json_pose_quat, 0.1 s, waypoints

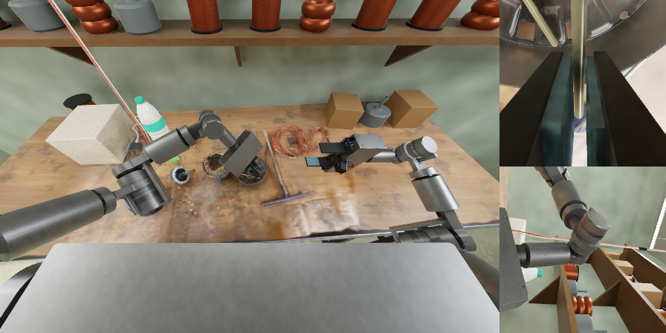R 367 -188 274, -12 98 16, -15 -18 97, 68. L 445 -21 92, -5 -52 -86, 69 -64 35, 4. Base. Head 0 54. Camera 77 1 633, 58 1 -82, 0 -100 -1
{"right": {"position": [0.367, -0.188, 0.274], "rotation": [0.021, -0.096, 0.641, 0.761], "gripper": 0.068}, "left": {"position": [0.445, -0.021, 0.092], "rotation": [0.240, 0.897, 0.350, -0.121], "gripper": 0.004}, "base": [0.000, 0.000, 0.000], "head": [0.000, 0.949]}

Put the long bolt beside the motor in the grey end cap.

{"right": {"position": [0.368, -0.188, 0.274], "rotation": [0.019, -0.095, 0.638, 0.764]}, "left": {"position": [0.447, -0.020, 0.089], "rotation": [0.240, 0.898, 0.349, -0.123], "gripper": 0.000}, "head": [0.000, 0.945]}
